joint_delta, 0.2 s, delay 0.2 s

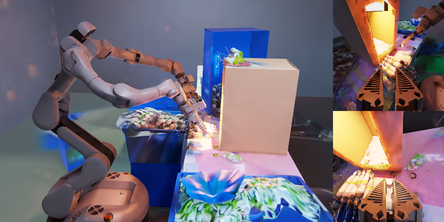R joints 4 -25 -60 -78 104 -40 -49, 693 -2 110, 54 25 -80, 13 -97 -21, 23. L joints 6 69 55 -73 -46 10 -52, 637 304 156, 47 -62 -62, -81 -58 -3, 46. Camera 637 -1707 850, -10 93 -34, 99 10 0

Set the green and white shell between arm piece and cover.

R513575448553431541436497 L514513455486542571528502
